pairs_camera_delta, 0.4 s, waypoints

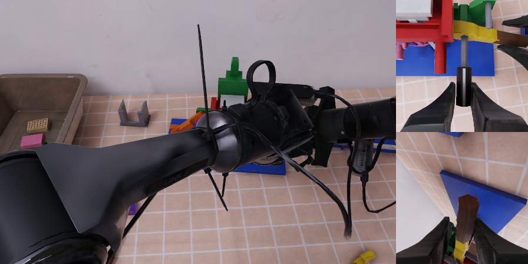R 184 -2 638, -55 9 83, -17 96 -22, 25. L 105 34 573, 8 22 97, 99 6 -10, 17. Camera 543, -3 -68 -73

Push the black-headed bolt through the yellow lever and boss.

R: position x=+0 y=+0 z=+0 rotation rx=+0.1 ry=+0.1 rz=-0.1 grip=-1 | L: position x=+1 y=-6 z=+5 rotation rx=+0.1 ry=-0.1 rz=+0.0 grip=-16
